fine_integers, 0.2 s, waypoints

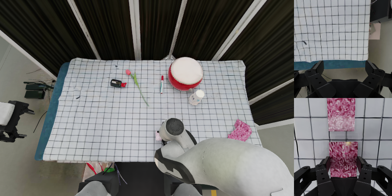R 321 -128 39, 0 0 -100, -100 -2 0, 52. L 324 469 322, -1 -1 -100, -100 2 1, 85. Camera 234 -16 877, 37 -1 -93, 2 -100 2
32113,-12788,3899,-22398,22024,49,5240,32421,46862,32192,21930,-22310,43,8495

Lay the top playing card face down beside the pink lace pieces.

32396,-12060,3222,-22388,22034,54,4242,32426,46861,32193,21928,-22315,44,8495
